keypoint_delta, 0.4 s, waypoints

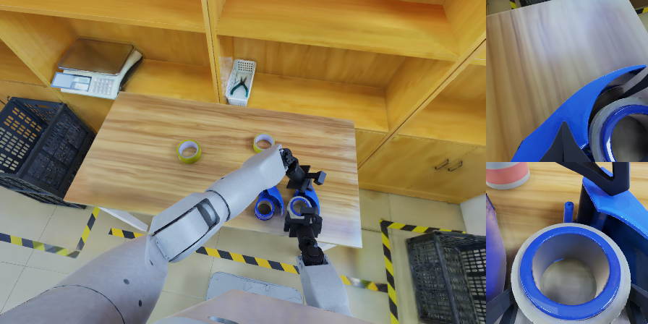R 221 919 245, 2 54 84, 100 -2 -2, 87. L 259 875 329, 62 73 -28, -43 2 -90, 0. Base. Head 11 63. Camera 951, 0 89 46, 100 0 0

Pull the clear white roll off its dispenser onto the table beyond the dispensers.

R500488500526500499472500502 L500501499494502496495503496 B500500500 E500501
